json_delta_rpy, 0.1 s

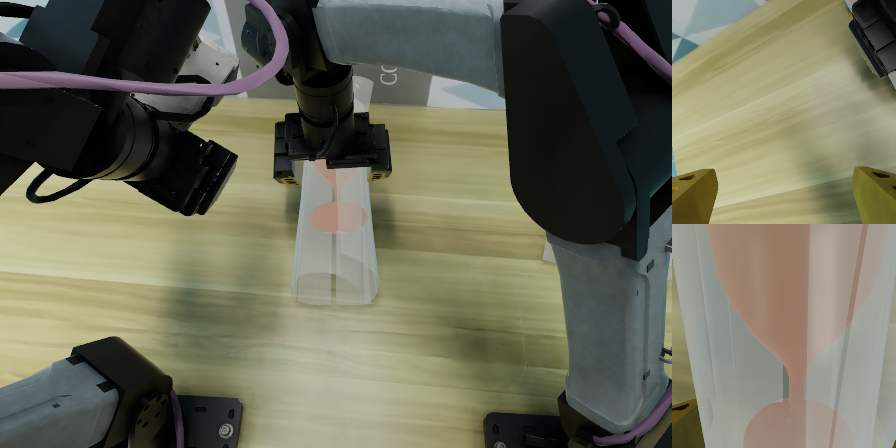R 303 45 77, 12 -2 -99, 8 -100 3, 84. L 208 188 222, 61 12 -78, -31 -87 -39, 70. Camera -84 3 551, 55 6 -83, 6 -100 -3

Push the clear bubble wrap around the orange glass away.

{"right": {"position": {"x": 1.4, "y": 1.8, "z": -2.6}, "rotation": {"roll": -0.1, "pitch": -0.1, "yaw": 0.3}, "grip": 0.87}, "left": {"position": {"x": -7.0, "y": -11.2, "z": -7.2}, "rotation": {"roll": 2.3, "pitch": -0.8, "yaw": -2.0}, "grip": 0.67}}
